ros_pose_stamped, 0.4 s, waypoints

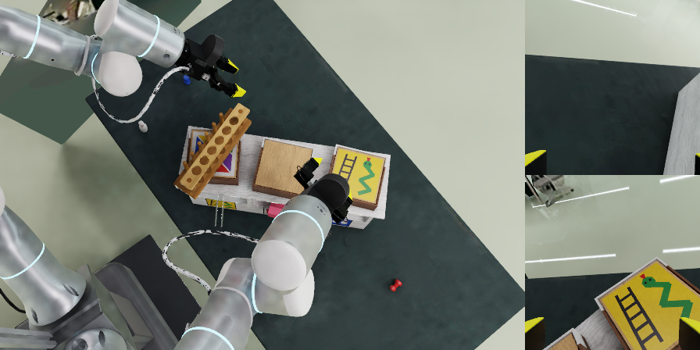R 692 -118 328, 70 30 -65, 15 -95 -28, 85. L 692 261 189, 55 -51 -66, -33 -86 40, 85. Camera 362 -313 1533, 17 23 -96, 81 -59 0
right_pose: {position: {x: 0.6917, y: -0.1180, z: 0.3283}, orientation: {x: -0.908, y: -0.014, z: -0.387, w: 0.158}}
right_gripper: {position: 0.0846}
left_pose: {position: {x: 0.6919, y: 0.2614, z: 0.1888}, orientation: {x: 0.905, y: -0.090, z: 0.330, w: 0.251}}
left_gripper: {position: 0.0846}

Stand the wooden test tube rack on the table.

right_pose: {position: {x: 0.5442, y: -0.0267, z: 0.3498}, orientation: {x: -0.934, y: -0.124, z: -0.287, w: 0.176}}
